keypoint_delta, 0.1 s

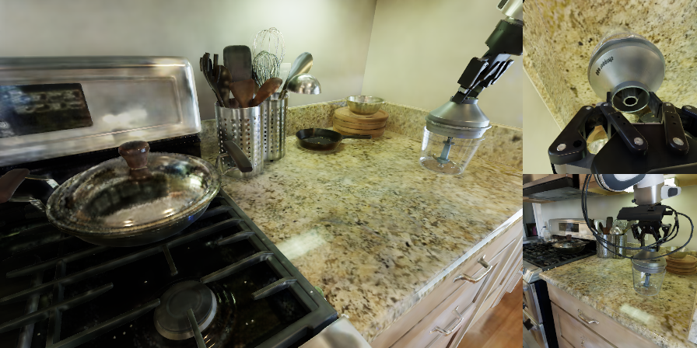R 496 127 641, -17 94 28, -88 -2 -48, 56. Camera 317, 0 46 89, 100 1 0

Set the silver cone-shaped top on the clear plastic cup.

R501515498465498485536501524
